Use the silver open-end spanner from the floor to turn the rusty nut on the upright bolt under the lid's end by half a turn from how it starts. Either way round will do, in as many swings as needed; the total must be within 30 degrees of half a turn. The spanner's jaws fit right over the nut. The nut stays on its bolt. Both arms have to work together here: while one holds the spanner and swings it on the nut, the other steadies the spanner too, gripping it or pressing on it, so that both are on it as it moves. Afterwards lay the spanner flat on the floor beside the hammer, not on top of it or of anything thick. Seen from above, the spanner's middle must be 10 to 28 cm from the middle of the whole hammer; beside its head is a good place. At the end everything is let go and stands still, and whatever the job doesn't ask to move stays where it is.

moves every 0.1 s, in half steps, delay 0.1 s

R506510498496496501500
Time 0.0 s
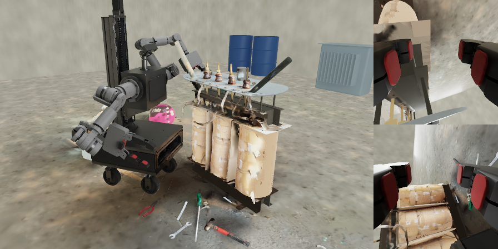C520 R445683617589535471465593502106e362639583 L536623821551584481575467557106e415540820

R509520497492494503500
R511526496490494502500 L501500504
R511526496490494502500
R511524496491494503500
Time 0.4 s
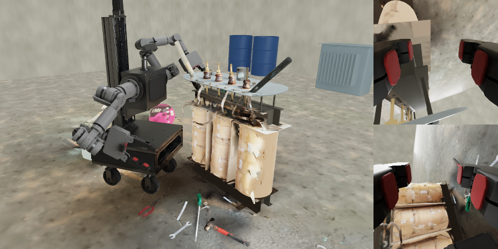C520 R447688616590534473463593496106e363638582 L536623821551584481575467557106e415540820

R509522497491494503500
R509524497490494502500
R511524496490492502500e519502493
R511524496492492503500e521500492
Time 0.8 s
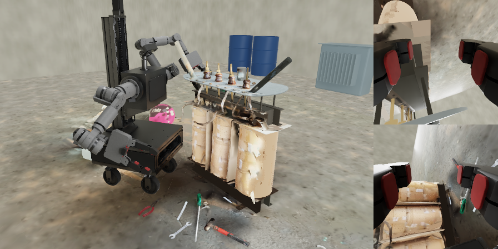C520 R449693615591534475462592487106e365637580 L536623821551584481575467557106e415540820

R512524498492494503500
R512524498490494502500
R510524498490492502500
R512524498490492502500
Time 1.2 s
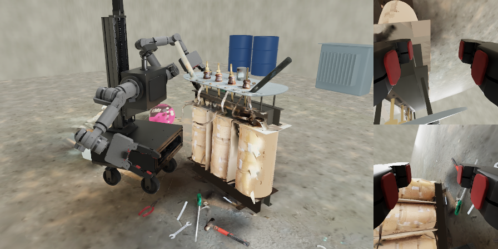C520 R451698614591534478462590479106e368637579 L536623821551584481575467557106e415540820

R511524496491494503500
R512524498491494503500
R512524498490492502500
R510524498490492502500
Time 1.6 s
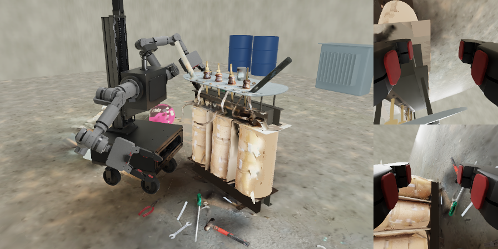C520 R454703613592534480461587471106e370636578 L536623821552584481575467557106e415540820

R510524498492494503500
R510524498492494503500
R512524498490492502500
R512524498490492502500
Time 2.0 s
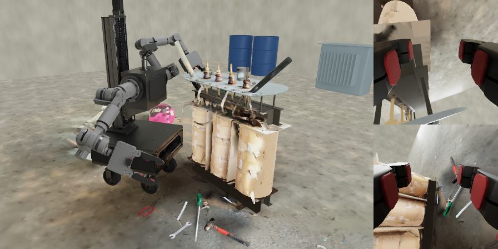C520 R456709612592534483462585463106e371635577 L536623821552584481575467557106e415540820

R513524500490494502500
R513524500490494502500
R511524500492492503500
R510524498491492503500
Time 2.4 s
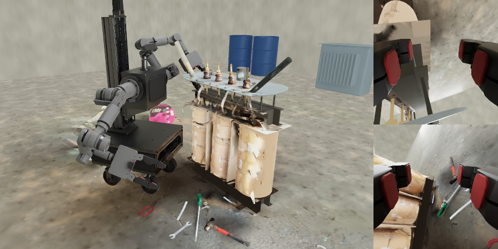C520 R459714611593534485462581455106e373635577 L536623821552584481575467557106e415540820

R510524498490492502500
R511524500490492502500
R511524502491494503500
R513524500491494503500
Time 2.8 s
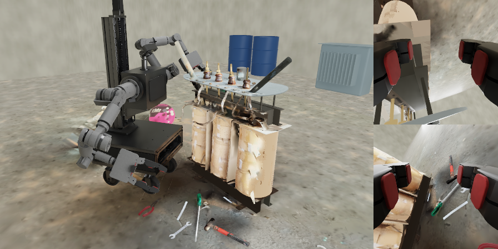C520 R461719610593535487464577447106e374635576 L536623821552584481575467557106e415540820

R511524500492492501500
R511524500492492501500
R511524500491492503500
R511524500491492503500
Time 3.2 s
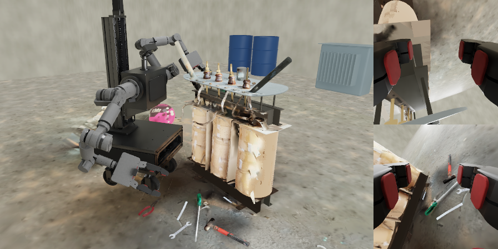C520 R463725609593536490465572440106e375636576 L536623821552584481575467557106e415540820

R511524502492492501500
R513524502490494502500
R511524502490494502500
R511524502492492503500
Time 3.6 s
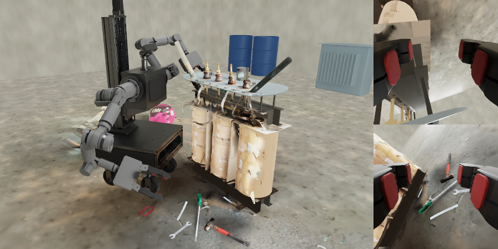C520 R466730608593537492467567433106e377636576 L536623821552584481575467557106e415540820

R511524500492492503500
R511524500490492502500
R510526503490492502500
R512524504490492502500
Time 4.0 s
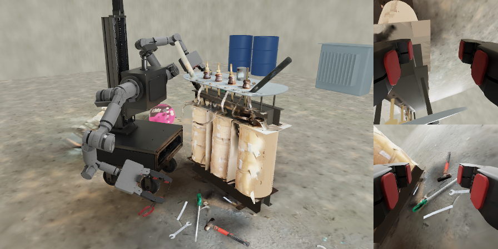C520 R468735607592538494469561427106e378637577 L536623821552584481575467557106e415540820

R511522502492492503500
R511524502492492503500
R511524502490492502500
R510526505490492502500
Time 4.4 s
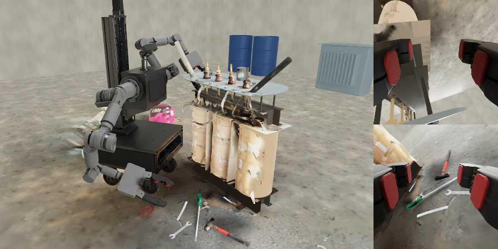C520 R471740606592540496473556422106e380638577 L536623821552584481575467557106e415540820

R512526504492492501500
R511526502492492503500
R510524503491494503500
R510522505490492502500
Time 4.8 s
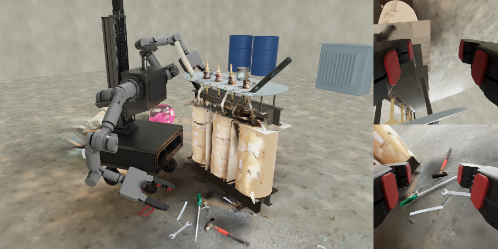C520 R473746605591541498476550417106e381640578 L536623821552584481575467557106e415540820

R510524505492492501500
R511526502490492502500
R512526504491492503500
R510526505491492503500
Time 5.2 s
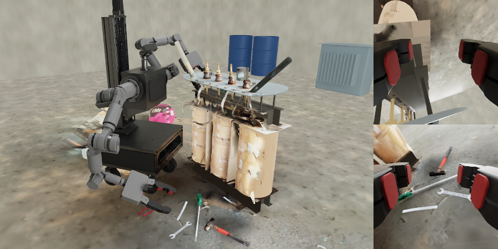C520 R476751604591542500479543412106e383642578 L536623821552584481575467557106e415540820

R510524505492492501500
R510524505492492501500
R510524505492492503500
R510526505491492503500
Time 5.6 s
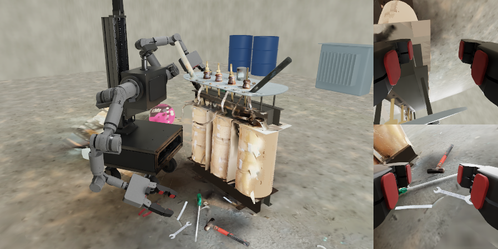C520 R478756603590544501483537409106e385644579 L536623821552584481575467557106e415540820

R512526504490492502500
R511526507490492502500
R510524505492492503500
R510524505492492503500
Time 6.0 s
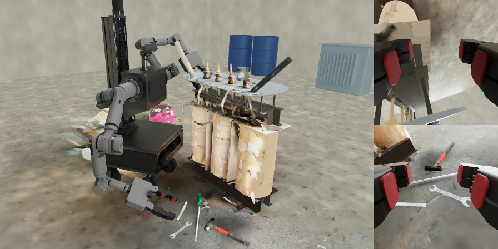C520 R481761602589546503488530405106e387645580 L536623821552584481575467557106e415540820

R512524504490492502500
R511526507490492502500
R509526507492492503500
R509524507492492503500
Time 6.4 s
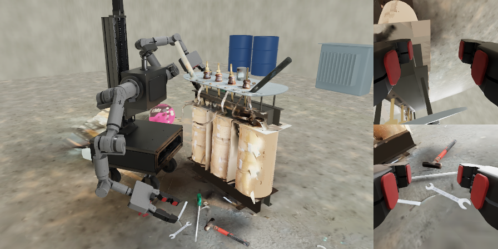C520 R483766601588547504492523403106e389647582 L536623821552584481575467557106e415540820

R508520505492494501500
R505516507494494500500
R505516509496494501500
R505516507496494501500
